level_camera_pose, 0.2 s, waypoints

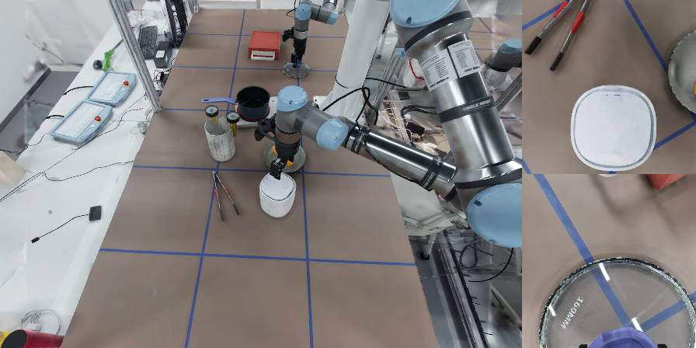R 219 965 1498, 0 100 0, 54 0 84, 62. L 77 756 547, 0 100 0, 56 0 83, 87. Camera 1017, 0 82 57, 100 0 0
R555741624500600500554500584062 L519689387500600500556500583087

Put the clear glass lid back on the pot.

R555736624500600500555500583023
